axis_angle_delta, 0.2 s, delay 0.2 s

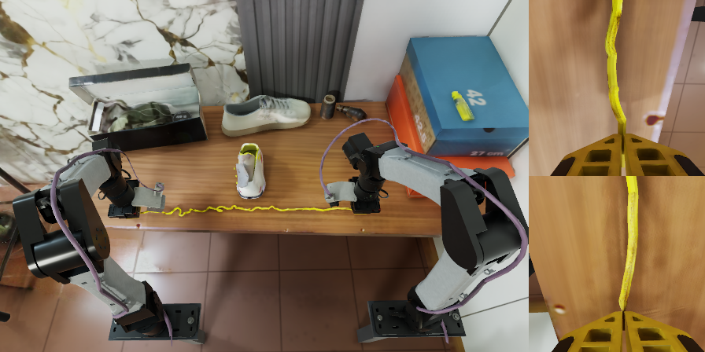R 278 -211 35, -1 -1 -100, 100 -4 -1, 1. L 277 399 36, -1 0 -100, -100 -6 1, 1. Camera -96 27 844, 51 2 -86, -1 -100 -3

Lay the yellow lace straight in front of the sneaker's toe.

right position: -0.1 -3.8 0.0; rotation: 0.01 0.09 1.00 1.8; gripper: 0.0
left position: -0.2 0.7 -0.3; rotation: -0.44 0.79 -0.42 1.0; gripper: 0.0
